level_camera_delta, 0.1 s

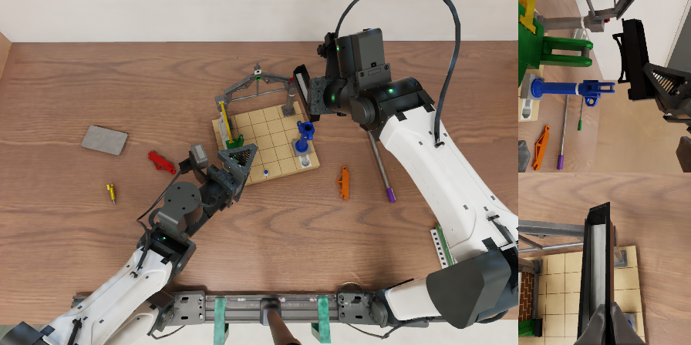R 121 556 373, -28 77 58, 96 21 18, 3. L -20 598 235, 64 18 75, 15 -98 11, 92. Camera 784, 0 94 33, 100 0 0

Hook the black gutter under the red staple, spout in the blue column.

R500514492493498497497 L500500500500500500501
